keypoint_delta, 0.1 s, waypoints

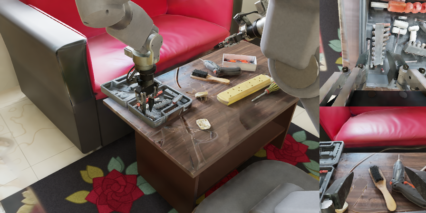R 250 515 1124, -60 58 55, 67 -1 74, 88. L -46 679 889, 0 100 0, 70 0 71, 31. Camera 705, 0 59 80, 100 0 0

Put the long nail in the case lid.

L500500500500500497506500504
